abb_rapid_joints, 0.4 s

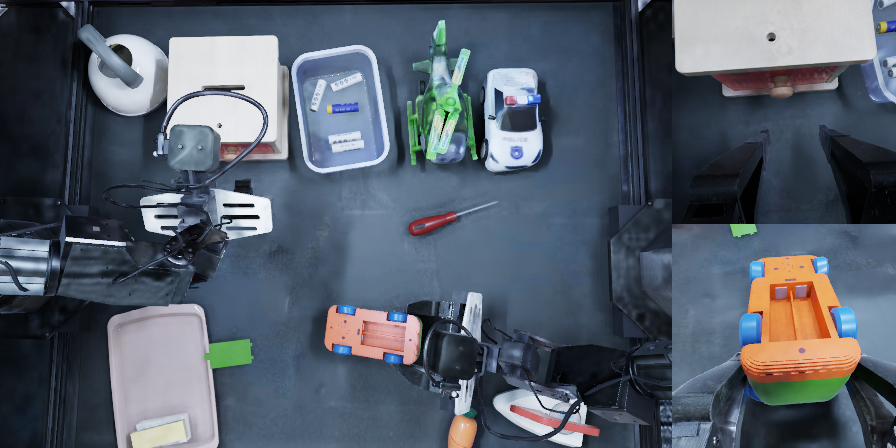R joints 28 12 53 52 -40 -23, -92 -71 46, 13 82 -55, 99 -16 0, 60. L joints -1 3 35 41 60 -116, 110 158 99, 56 -1 -83, -1 -100 1, 40. Camera -11 -10 749, 11 4 -99, 1 -100 -4
T_ROB_R: MoveAbsJ [28.2,12.1,52.9,52.2,-39.8,-22.6], vmax, fine, tool0;
T_ROB_R: g_MoveTo 59.7;
T_ROB_L: MoveAbsJ [-1.4,2.6,35.0,40.8,60.2,-115.8], vmax, fine, tool0;
T_ROB_L: g_MoveTo 39.5;

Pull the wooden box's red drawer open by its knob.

T_ROB_R: g_MoveTo 18.8;
T_ROB_L: MoveAbsJ [0.9,3.1,36.4,42.3,57.7,-115.7], vmax, fine, tool0;
T_ROB_L: g_MoveTo 45.7;
